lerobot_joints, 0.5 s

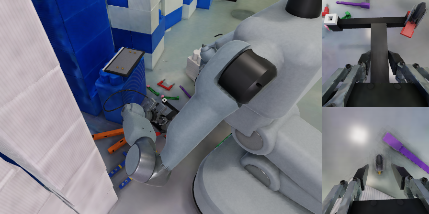R joints -11 46 -65 68 -9 -2 -50, 413 -280 41, -4 9 -99, 92 40 0, 50. L joints 49 -53 11 -76 1 -1 57, 365 67 104, 0 -71 -71, -100 0 0, 34. Camera -143 566 1000, 50 -44 -75, -66 -75 0
{"right_j1.pos": -11.5, "right_j2.pos": 46.3, "right_j3.pos": -64.6, "right_j4.pos": 68.0, "right_j5.pos": -8.5, "right_j6.pos": -2.4, "right_j7.pos": -50.0, "right_grip.pos": 49, "left_j1.pos": 49.3, "left_j2.pos": -53.4, "left_j3.pos": 10.7, "left_j4.pos": -76.4, "left_j5.pos": 1.3, "left_j6.pos": -0.8, "left_j7.pos": 57.1, "left_grip.pos": 34}

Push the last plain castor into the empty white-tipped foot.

{"right_j1.pos": -12.4, "right_j2.pos": 47.8, "right_j3.pos": -64.8, "right_j4.pos": 65.5, "right_j5.pos": -8.7, "right_j6.pos": -1.6, "right_j7.pos": -48.9, "right_grip.pos": 46, "left_j1.pos": 49.3, "left_j2.pos": -53.4, "left_j3.pos": 10.7, "left_j4.pos": -76.4, "left_j5.pos": 1.3, "left_j6.pos": -0.8, "left_j7.pos": 57.1, "left_grip.pos": 0}
